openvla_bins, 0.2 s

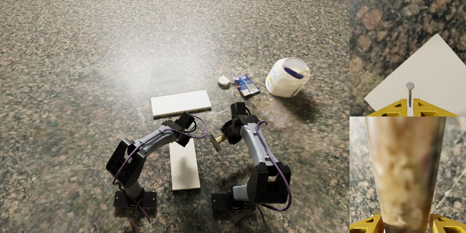R 261 95 931, -5 31 95, 50 83 -24, 34. L 37 113 978, 18 24 96, 80 53 -28, 1. Camera 986, -1 -53 -85

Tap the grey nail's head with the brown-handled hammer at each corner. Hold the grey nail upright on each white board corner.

127 143 136 116 130 124 0 122 141 129 120 126 132 0
